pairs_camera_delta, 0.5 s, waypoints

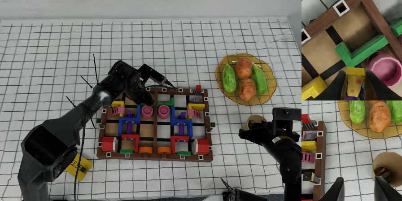R 302 67 664, 3 -30 95, 100 6 -2, 27. L -41 -9 830, 11 27 96, 80 55 -25, 16. Camera 866, 2 -42 -91

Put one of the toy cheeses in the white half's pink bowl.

R: position x=+0 y=+0 z=+0 grip=+1 | L: position x=+95 y=+24 z=-15 rotation rx=+4.1 ry=+9.3 rz=+20.5 grip=-16
